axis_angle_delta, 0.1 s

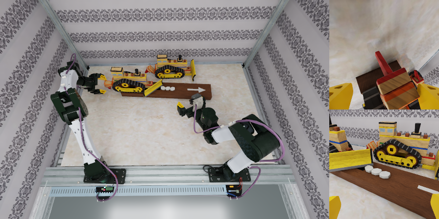R 358 -117 131, 89 44 -10, 44 -90 1, 93. L 521 384 67, 33 -59 -73, 90 -3 43, 66. Camera -102 2 848, 49 1 -87, -1 -100 -1

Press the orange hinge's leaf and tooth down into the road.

right position: 0.0 0.0 0.0; rotation: 0.24 0.48 -0.85 0.1; gripper: 9.3
left position: -1.4 -0.7 -0.7; rotation: -0.35 0.93 -0.11 4.4; gripper: 6.6
